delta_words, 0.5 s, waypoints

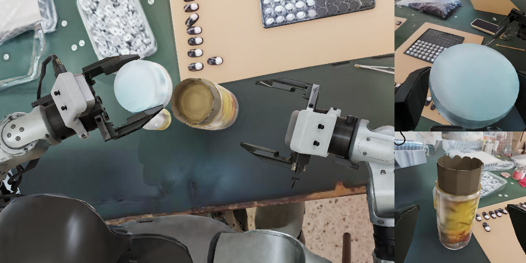R -78 591 31, -96 13 26, 26 -5 97, 82. L -223 534 71, 84 35 41, 45 -3 -89, 72. Camera 767, -27 96 1, 96 27 0

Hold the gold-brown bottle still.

R left 9 up 1 near 1 tipnear 1 tipleft 1 L right 41 up 11 near 14 cw 12 tipleft 4 close 41
